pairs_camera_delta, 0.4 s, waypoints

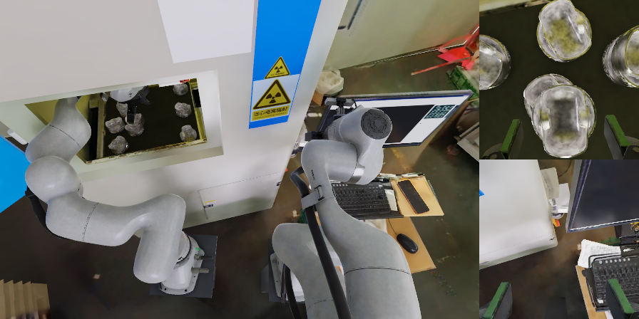R 293 -71 889, -1 2 100, 100 3 1, 86. L -499 -204 1179, -35 47 81, -7 -88 47, 78. Camera 1365, 2 -48 -88

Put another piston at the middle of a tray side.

L: position x=-2 y=+7 z=+15 rotation rx=-0.7 ry=-0.3 rz=+0.1 grip=-1
